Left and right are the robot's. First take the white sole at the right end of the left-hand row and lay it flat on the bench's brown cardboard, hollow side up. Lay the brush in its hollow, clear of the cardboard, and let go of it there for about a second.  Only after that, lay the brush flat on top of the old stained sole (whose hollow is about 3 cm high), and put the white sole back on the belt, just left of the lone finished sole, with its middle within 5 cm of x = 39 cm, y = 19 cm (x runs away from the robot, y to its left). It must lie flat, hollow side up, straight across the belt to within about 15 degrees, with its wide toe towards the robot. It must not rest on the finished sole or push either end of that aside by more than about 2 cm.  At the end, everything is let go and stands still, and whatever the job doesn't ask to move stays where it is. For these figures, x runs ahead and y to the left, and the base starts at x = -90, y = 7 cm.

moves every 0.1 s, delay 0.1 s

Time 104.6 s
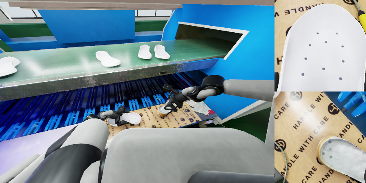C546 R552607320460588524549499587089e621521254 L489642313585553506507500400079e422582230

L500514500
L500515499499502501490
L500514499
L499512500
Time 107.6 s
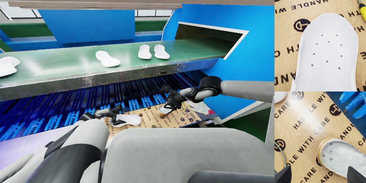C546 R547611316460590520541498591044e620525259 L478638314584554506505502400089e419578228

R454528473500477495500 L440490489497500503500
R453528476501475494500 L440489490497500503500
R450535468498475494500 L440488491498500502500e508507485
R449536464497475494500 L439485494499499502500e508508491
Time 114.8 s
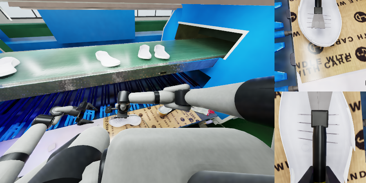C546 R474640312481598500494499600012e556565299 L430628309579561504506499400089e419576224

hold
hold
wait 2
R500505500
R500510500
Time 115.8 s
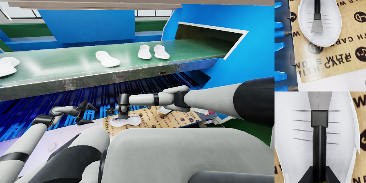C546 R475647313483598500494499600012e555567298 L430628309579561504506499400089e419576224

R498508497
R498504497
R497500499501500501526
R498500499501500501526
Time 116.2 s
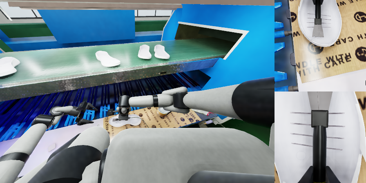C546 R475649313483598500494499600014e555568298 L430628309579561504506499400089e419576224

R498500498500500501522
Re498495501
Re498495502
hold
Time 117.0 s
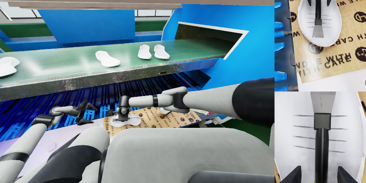C546 R474648312482598500493499600036e555568298 L430628309579561504506499400089e419576224

R500488500
R502493500
R503497500
R503499500
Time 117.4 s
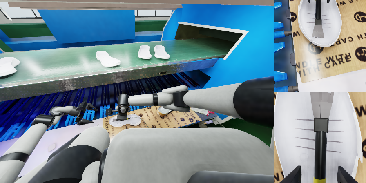C546 R473645312481598500493499600036e555566299 L430628309579561504506499400089e419576224

R503499500
R503499500
R503500499
R503499500
hold
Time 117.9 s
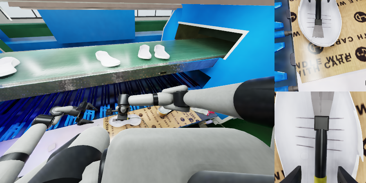C546 R474646312481598500493499600036e555566299 L430628309579561504506499400089e419576224

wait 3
R498504500
R497510501500499500500
R496513501
R494514499
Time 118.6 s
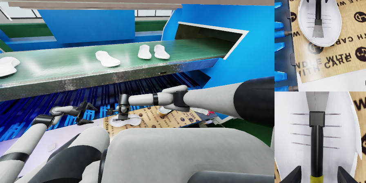C546 R475648314483598501494498600036e554567298 L430628309579561504506499400089e418575224

R493508496499498501465 Le497493501
R495503495499498501465 Le497493501
R496500496499498501478
R496499497499499500490
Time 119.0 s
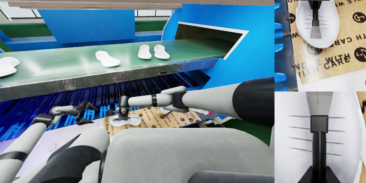C546 R474650313482598500493499600012e553567298 L430628309579561503505499400089e418574224

R497500497499499500490
R496500497500499501490
R499500499
hold
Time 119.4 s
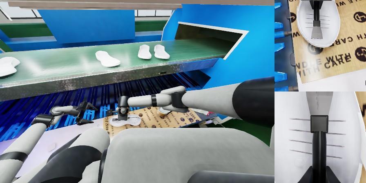C546 R473650313482598500493499600012e553567298 L430628309579561504506499400089e418574224

R500491499 L500498501
R499481499
R503468501500499500490
R508459506
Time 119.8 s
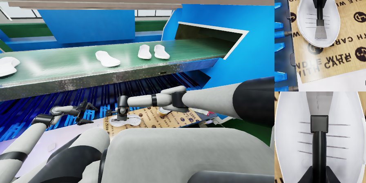C546 R472642312481598500491499600012e556563299 L430628309579561504506499400089e418574224

R525466510500497499490
R539477512499495499490
R558488519500493499490
R568491522500491500490
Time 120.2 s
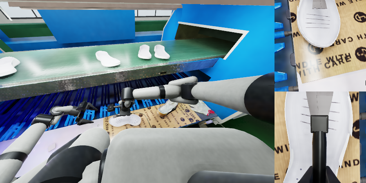C546 R483634315480598497483500599012e566553301 L430628309579561504506499400089e418574224

R572492524501490499490
R572490528502491499490
R569491525501491500490 L509501500
R569492523500491500490 L517502501
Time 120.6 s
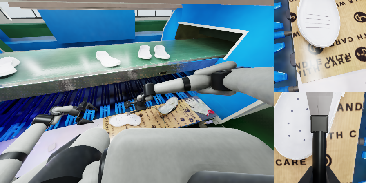C546 R509632323479598493468500595012e585538297 L430628309579561505506500400089e418574224

R571495523501491500490 L534505500499501499500
R570497523501491500490 L542508501499500499500
R572500524501492500490 L554511501499500498500
R571501522500491500490 L559514500499500497500
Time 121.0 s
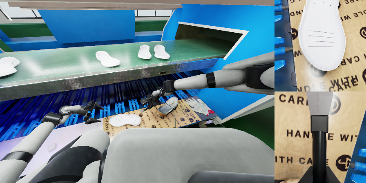C546 R534632330479597490453499588012e597529289 L446629312581559506507501400089e419575223

R569503521500491500490 L563514499499501497500e507512499
R568504521500491500490 L561513501499501497500e507513503
R562505518500492501490 L556507505501500497500
R557506514499492500490e511513495 L548505506
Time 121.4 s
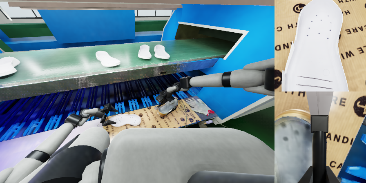C546 R560634339480597487441498580012e603529284 L471636311584554504506498400089e420578223

R542505509499494500490e508512497 L535504505501500500500
R529504505499497500490 L525503502
R514503500 L510501503
R504499502 L505499501
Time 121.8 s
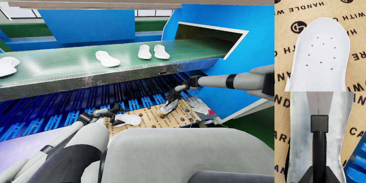C546 R573636341481597485436500577012e605532283 L482637312584553505506499400089e420579226

R499497502
R500497501
R500497501
R500498501
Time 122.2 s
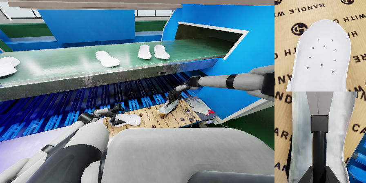C546 R573636342481597485436500577012e605532283 L482637312584554505506499400089e420579227

R500498501
hold
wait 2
R499505499
R498512498500499501490
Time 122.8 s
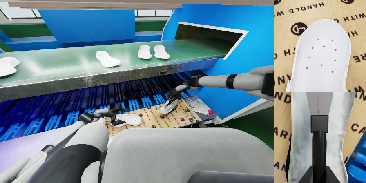C546 R574636342482597485436500577012e605534284 L482637312584554505506499400089e420580226

R497518497
R495521497
R493519498
R494517499501499501490
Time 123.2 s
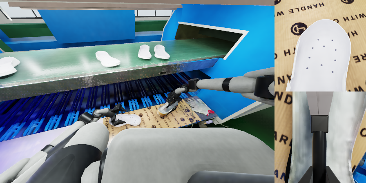C546 R573643340481597484435500576012e604537285 L482637312584554505506499400089e420580226

R496510500
R497504501
R498500502
R498499502
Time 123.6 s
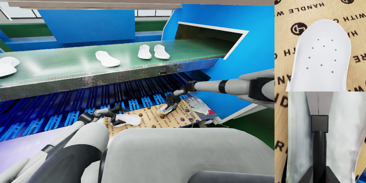C546 R573646340482597484434500576012e604539285 L482637312584554505506499400089e420580226

R498499501
R498500502
hold
hold
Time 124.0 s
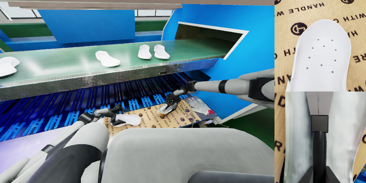C546 R572646340481597485435499576012e603539285 L482637312584554505506499400089e420580226

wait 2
R500499499500500500530
R500499500500500500530
R500499500500500500526
R500499499500500500506
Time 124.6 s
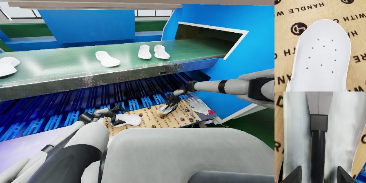C546 R572646340481597485435499576040e603539286 L482637312584554505506499400089e420580226

hold
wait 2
R501490500
R500482500
R504465498 L506507501500501499500
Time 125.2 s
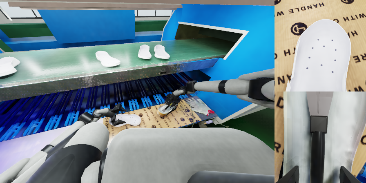C546 R571643339480597484434498575040e605535283 L483638312584554504506499400089e421581228

R510450498 L512516501500502498500
R520446493 L511524503
R525449488 L509526506
R522463486 L506521506
